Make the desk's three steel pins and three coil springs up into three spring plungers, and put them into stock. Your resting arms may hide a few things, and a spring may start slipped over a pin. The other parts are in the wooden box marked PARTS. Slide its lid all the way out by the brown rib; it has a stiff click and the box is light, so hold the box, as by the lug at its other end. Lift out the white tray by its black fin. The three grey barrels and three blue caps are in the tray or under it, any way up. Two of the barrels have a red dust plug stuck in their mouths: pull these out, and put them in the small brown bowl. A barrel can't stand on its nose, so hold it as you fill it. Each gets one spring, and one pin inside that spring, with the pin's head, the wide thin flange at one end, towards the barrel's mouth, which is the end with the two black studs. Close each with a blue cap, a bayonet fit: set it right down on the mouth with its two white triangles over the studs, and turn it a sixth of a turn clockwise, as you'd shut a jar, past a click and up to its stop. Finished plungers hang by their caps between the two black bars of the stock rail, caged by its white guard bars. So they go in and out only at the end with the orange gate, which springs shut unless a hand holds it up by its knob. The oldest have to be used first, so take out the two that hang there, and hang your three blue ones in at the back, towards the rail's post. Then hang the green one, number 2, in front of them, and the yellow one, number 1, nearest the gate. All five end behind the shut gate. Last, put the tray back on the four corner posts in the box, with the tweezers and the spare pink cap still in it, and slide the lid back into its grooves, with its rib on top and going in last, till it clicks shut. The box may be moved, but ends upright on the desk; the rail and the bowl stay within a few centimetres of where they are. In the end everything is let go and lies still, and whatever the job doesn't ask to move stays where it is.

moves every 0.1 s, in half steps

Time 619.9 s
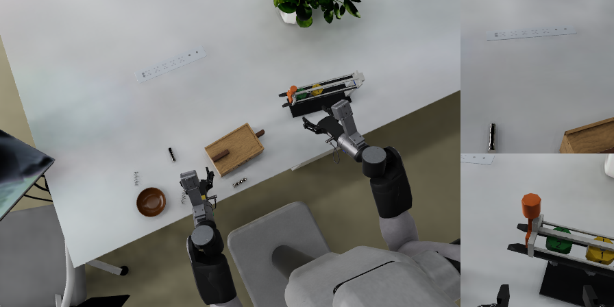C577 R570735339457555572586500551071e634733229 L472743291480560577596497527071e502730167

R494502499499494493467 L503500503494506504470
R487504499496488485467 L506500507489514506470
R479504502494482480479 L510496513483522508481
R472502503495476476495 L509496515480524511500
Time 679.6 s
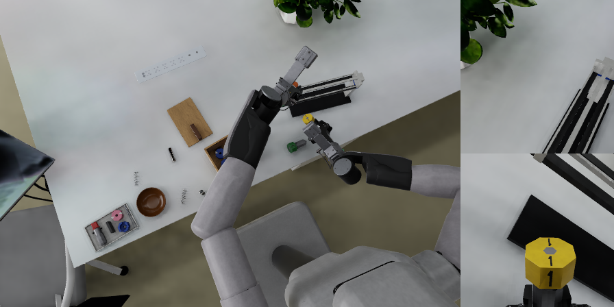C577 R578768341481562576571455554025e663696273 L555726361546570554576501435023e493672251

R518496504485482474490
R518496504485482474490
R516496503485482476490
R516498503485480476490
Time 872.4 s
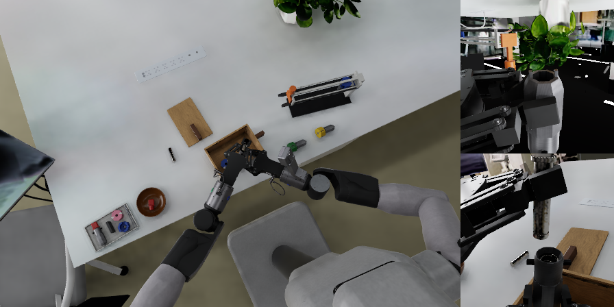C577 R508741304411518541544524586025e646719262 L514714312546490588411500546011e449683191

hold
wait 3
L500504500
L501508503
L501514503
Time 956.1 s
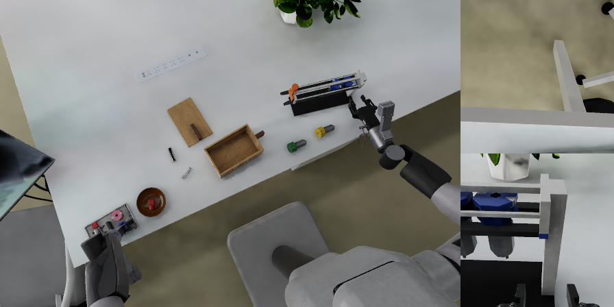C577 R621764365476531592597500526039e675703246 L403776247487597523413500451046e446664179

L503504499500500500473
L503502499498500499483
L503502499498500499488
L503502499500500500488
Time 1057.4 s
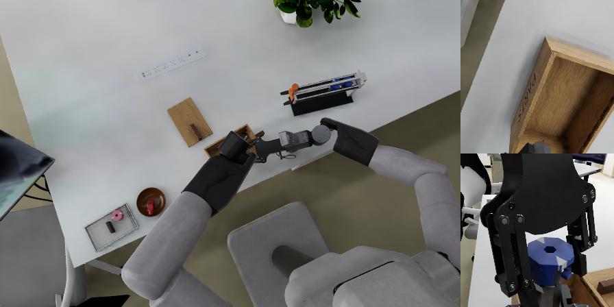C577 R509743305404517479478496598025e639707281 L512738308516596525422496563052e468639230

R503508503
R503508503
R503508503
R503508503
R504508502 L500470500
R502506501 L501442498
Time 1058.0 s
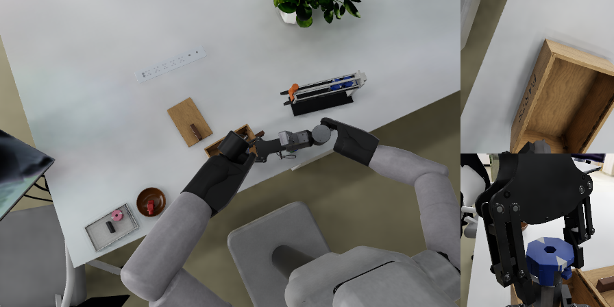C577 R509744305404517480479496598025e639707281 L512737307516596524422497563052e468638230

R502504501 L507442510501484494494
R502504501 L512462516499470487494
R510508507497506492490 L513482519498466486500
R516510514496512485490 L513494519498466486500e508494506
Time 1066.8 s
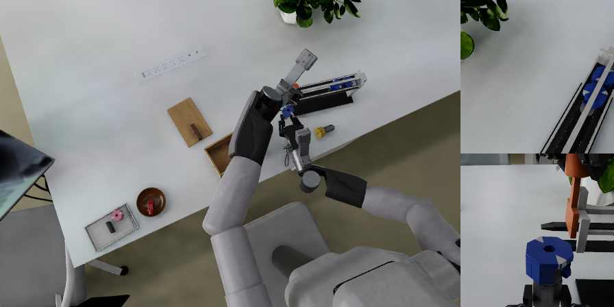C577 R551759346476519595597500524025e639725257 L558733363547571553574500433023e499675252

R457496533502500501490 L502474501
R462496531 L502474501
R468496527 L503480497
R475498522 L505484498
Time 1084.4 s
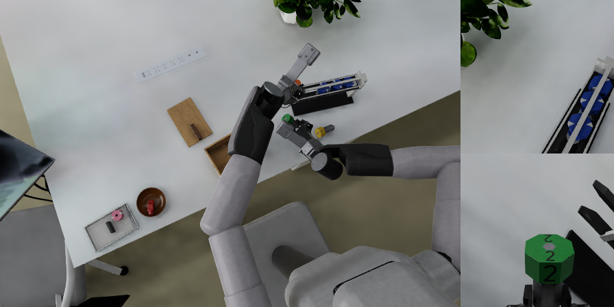C577 R559760338484567572563451560025e647693287 L558727363548571552574500433023e498673252

R488502508516518527490
R490504509515518526490
R491504511516518529490
R491502511516516529490e496542474
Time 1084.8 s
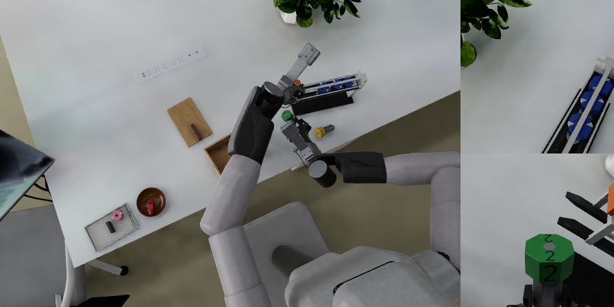C577 R557759341481553582579459545025e646699284 L558727363548571552574500433023e498673252

R491504509516514529490e498542471
R492508507514514533490
R492508507512514532490
R493504510515512531490
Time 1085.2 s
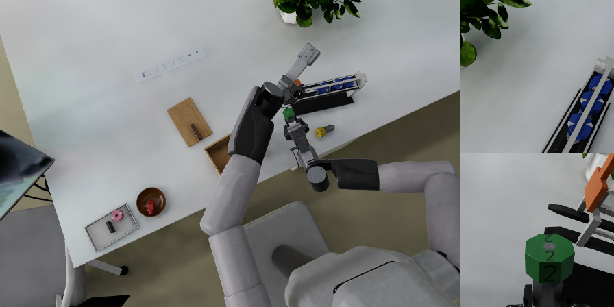C577 R555759343479540589590473534025e645705279 L558727363548571552574500433023e498673252

R495502506510506517490
R496506505506506516490e496530474
R491498511512508527490e491538467
R496508505506506520490
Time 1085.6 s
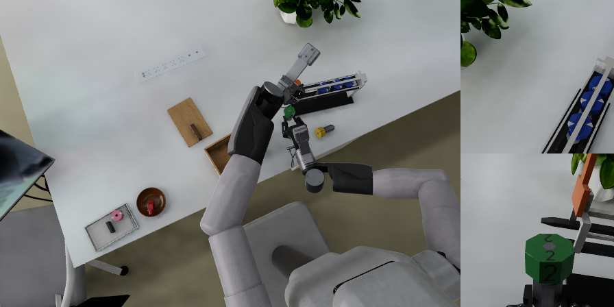C577 R553758345477528593595487527025e643711275 L558727363548571552574500433023e498673252

R498508505507504518490
R492496512514506528490
R495502506509504519490e488528473
R497506501502502505490e496518479
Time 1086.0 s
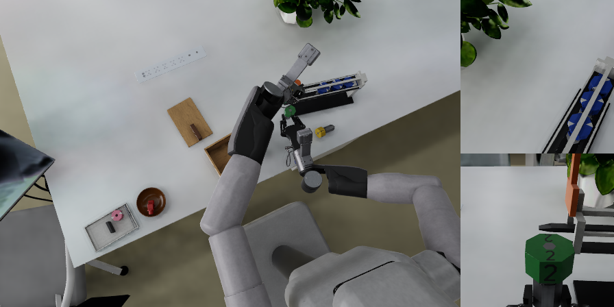C577 R552759346476518595597499524025e641716271 L558727363548571552574500433023e498673252

R502504501
hold
hold
hold
R482498516
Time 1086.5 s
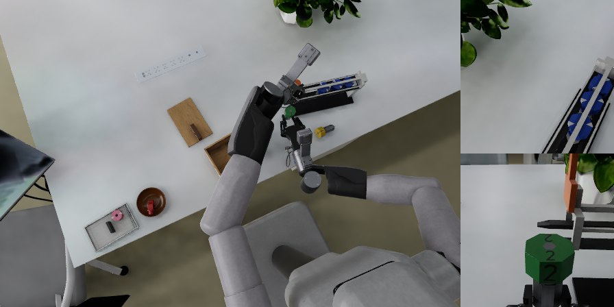C577 R553759346477519596597499524025e640717270 L558727363548571552574500433023e498673252

R465498528
R457496533503500503490
R460496530e459516495
R469498526e464516493
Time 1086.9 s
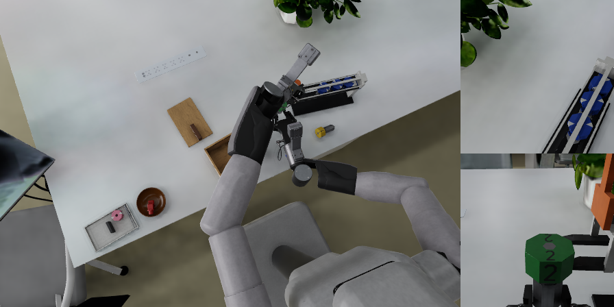C577 R544759353477517596597500524025e632719271 L558727363548571552574500433023e498673252

R478500519
R480500515502502501490
R486498511
R495498511
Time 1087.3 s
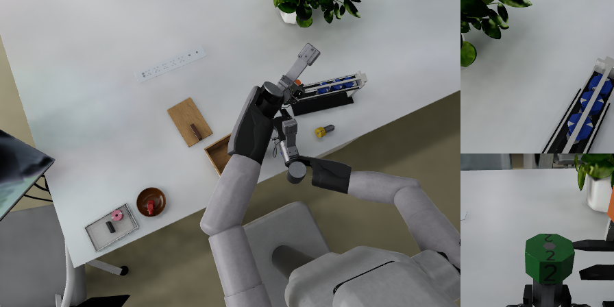C577 R541760355477517596597500523025e628720271 L558727363548571552574500433023e498673252

R501498513
R502496516
R502496516
R501496518
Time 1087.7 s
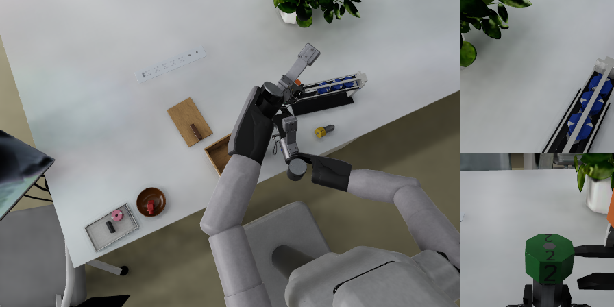C577 R542760358477517596597500523025e627720271 L558727363548571552574500433023e498673252

R501498513
R499496506e498504495
hold
hold
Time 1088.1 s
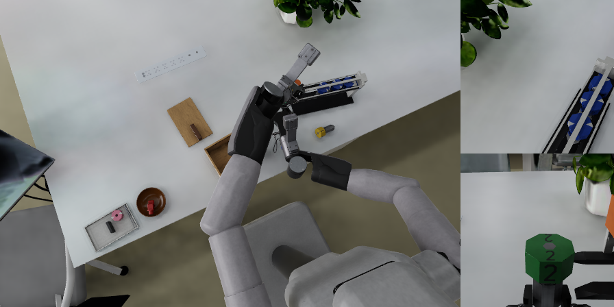C577 R542759360478516596597500522025e627720271 L558727363548571552574500433023e498673252

hold
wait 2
R504500502
R510500502
R515500505
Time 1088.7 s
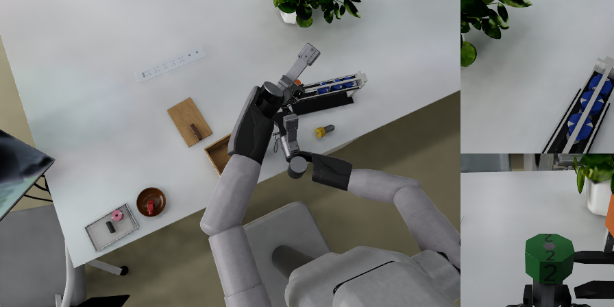C577 R542759359477516596597500523025e628720271 L558727363548571552574500433023e498673252

R517502506
R515500505
R516500503
R515500505
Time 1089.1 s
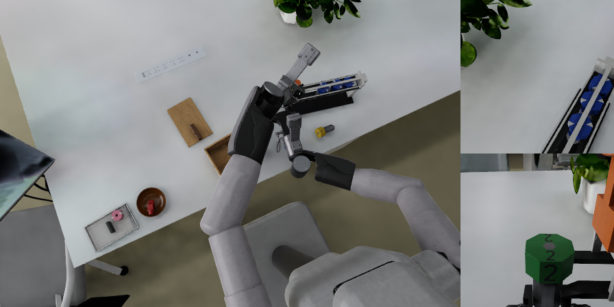C577 R545759360477516596597500523025e630719271 L558727363548571552574500433023e498673252

R515500505
R515500505
R518500504
R516500503
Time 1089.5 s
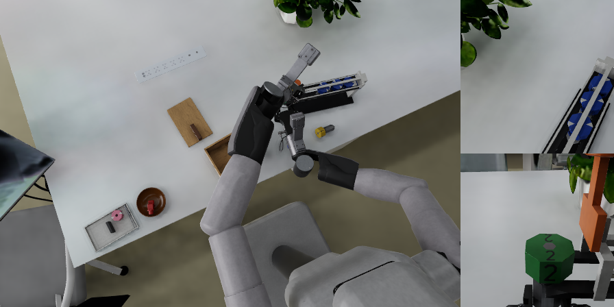C577 R548759361477516596597500523025e632719271 L558727363548571552574500433023e498673252

R515500505
R515500505
R515500505
R515502505
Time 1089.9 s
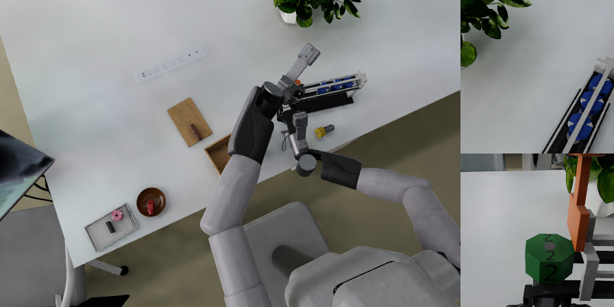C577 R550759361477516596597500523025e634718271 L558727363548571552574500433023e498673252

R517500506
R516500503
R516500503
R515500505
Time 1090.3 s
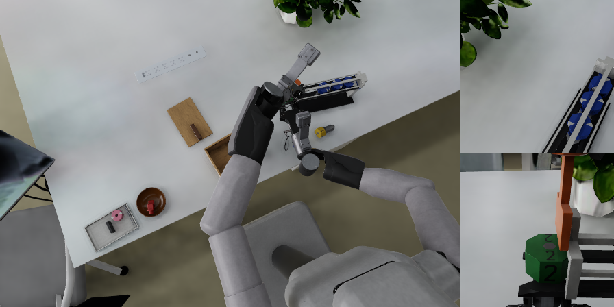C577 R552759362477516596597500523025e636718271 L558727363548571552574500433023e498673252

R515500505
R515500505
R517500506
R517500506
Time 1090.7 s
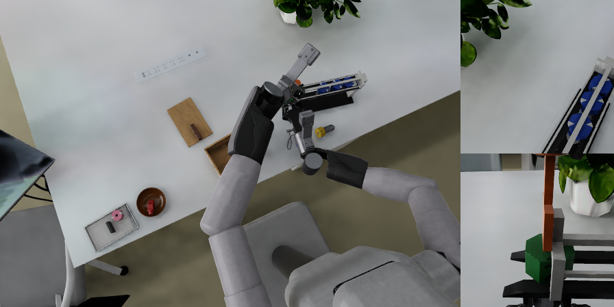C577 R555759362477516596597500523025e638717271 L558727363548571552574500433023e498673252

R516500503
R516500503
R515500505
R509500504
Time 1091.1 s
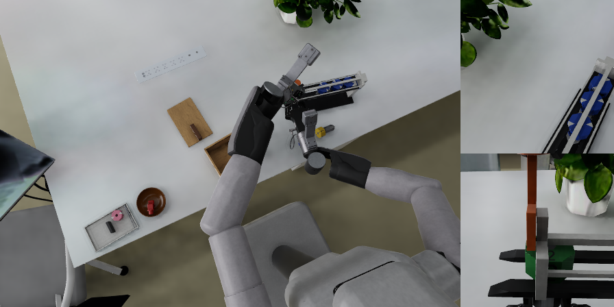C577 R558759363477516596597500523025e640716271 L558727363548571552574500433023e498673252

R505500502
hold
hold
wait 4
R518500504
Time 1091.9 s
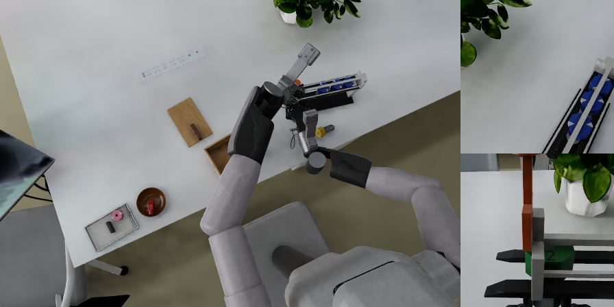C577 R558759363477516596597501523025e641716270 L558727363548571552574500433023e498673252

R536500507
R546500510
R540500509
R532500508
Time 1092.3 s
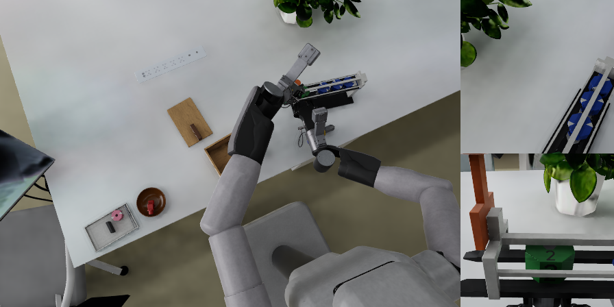C577 R566759365477516596597501523025e646714270 L558727363548571552574500433023e498673252

R526500505
R520500505
R516500503
R514500502
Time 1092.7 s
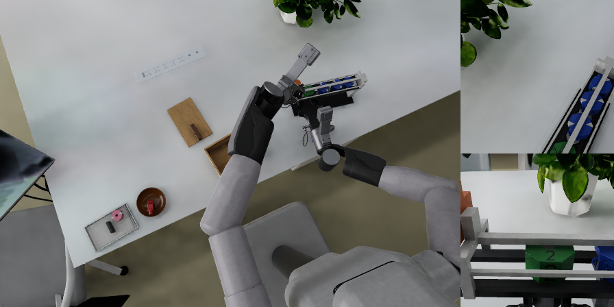C577 R570759366477516596597501523025e648713270 L558727363548571552574500433023e498673252

R516502503
R515500505
R514500504
R506500501
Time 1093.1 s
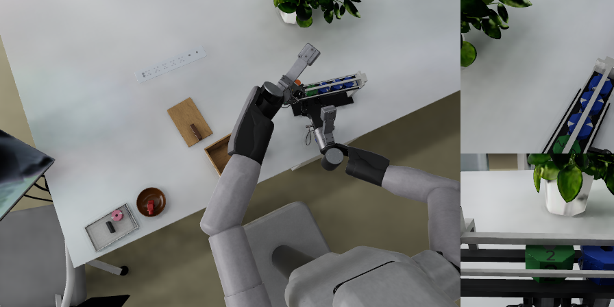C577 R573759366477516596597500523025e650712270 L558727363548571552574500433023e498673252

hold
hold
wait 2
R500500500501500498514
R500500500501500498509
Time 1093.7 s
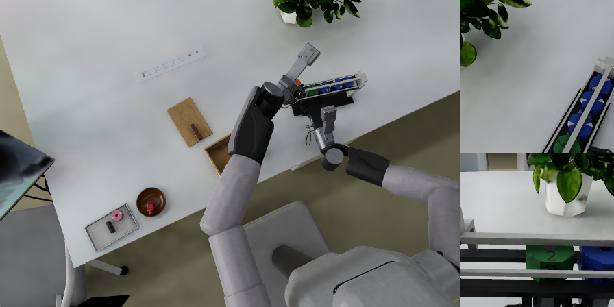C577 R573759366478516596597500523027e650712269 L558727363548571552574500433023e498673252

R500502500498500499505
hold
hold
hold
R504500486
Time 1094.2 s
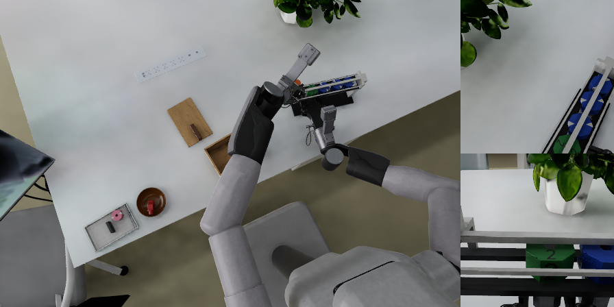C577 R573759366478517596597500523033e650712269 L558727363548571552574500433023e498673252

R507500470
R511504450
R515506437
R517510442493496486511
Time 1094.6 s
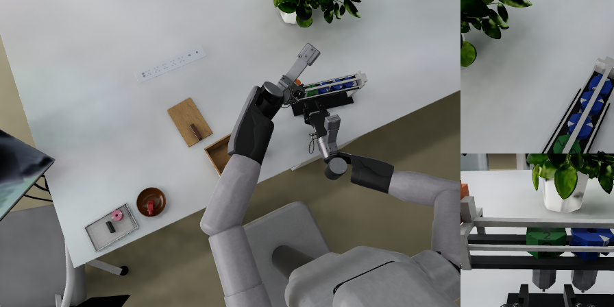C577 R576759357478518596597498523035e656710267 L558727363548571552574500433023e498673252

R519512454486494472511
R516504474486492467507
R513502486484492467500
R512498492483492468500
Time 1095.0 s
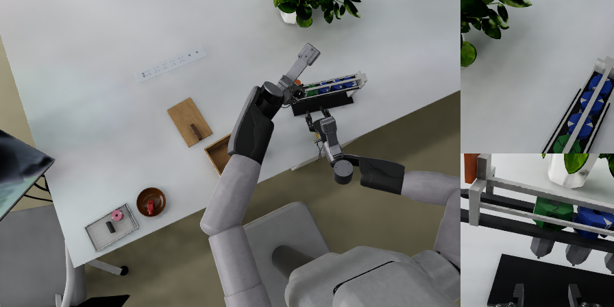C577 R579761351479533592594481528043e661704268 L558727363548571552574500433023e498673252

R510496493485490469500
R511498494485486469500e517476506
R511498494485486469500e515476505
R516498494485488469500
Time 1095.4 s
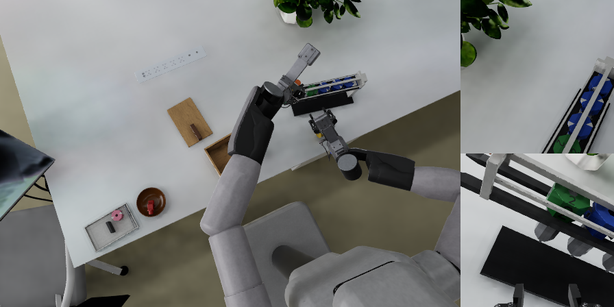C577 R582762349481550584583462541043e665698270 L558727363548571552574500433023e498673252

R511498494484486471500
R511498496484484471500
R511498496484482471500
R511496496484482473500
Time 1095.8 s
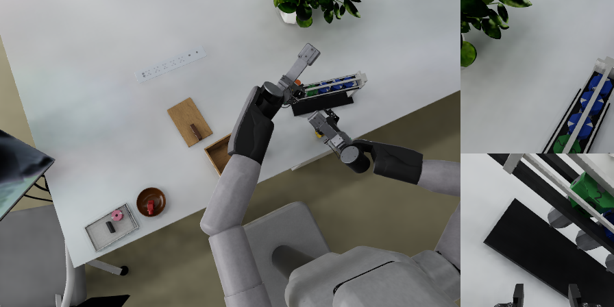C577 R584763348483563576569452555043e666693272 L558727363548571552574500433023e498673252

R513496495484482473500
R512496497485480476500
R512498497485480476500
R514498498483480475500
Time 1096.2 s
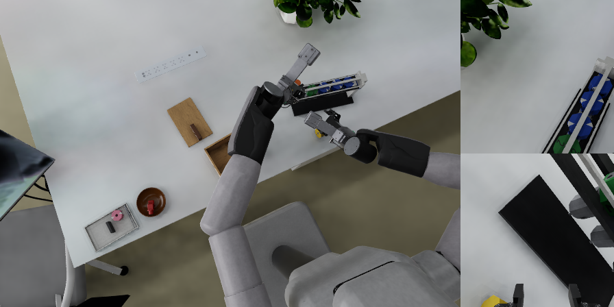C577 R586764345487577562547450573043e666688275 L558727363548571552574500433023e498673252

R513498499482478477500
R514496502484478477500
R517498501484478477500
R515498500483476479500
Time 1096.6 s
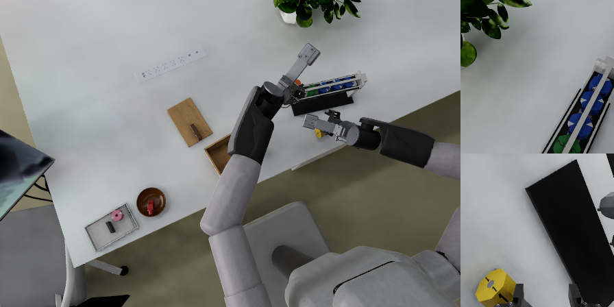C577 R589765343490587548524455586043e665682280 L558727363548571552574500433023e498673252

R517496501483476479500
R517496501482476481500
R514496502481474483500
R513496501483474484500
